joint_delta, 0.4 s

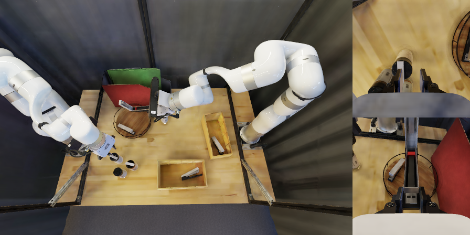R joints 119 0 -128 50 -42 6 30, 63 55 279, 18 70 -70, 98 -6 18, 23. L joints -55 -39 31 23 21 59 166, -109 274 164, -1 0 -100, 90 -43 -1, 28. Camera -328 -60 1002, 43 -1 -90, -4 -100 0

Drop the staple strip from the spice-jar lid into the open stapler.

R500500500500500500500477 L471570505482489417477499
